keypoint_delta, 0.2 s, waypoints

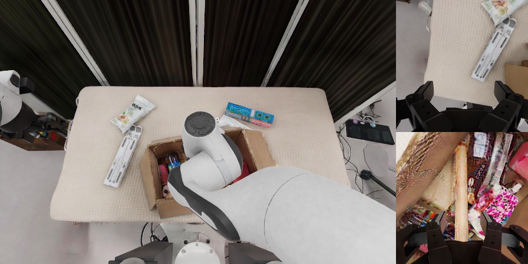R 4 744 201, 0 100 0, 78 0 -63, 49. L -426 551 225, 0 100 0, 98 0 20, 85. Camera 862, 0 92 40, 100 0 0

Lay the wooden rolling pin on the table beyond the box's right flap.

R499507500496499503503499497 L500500500501500500501501500
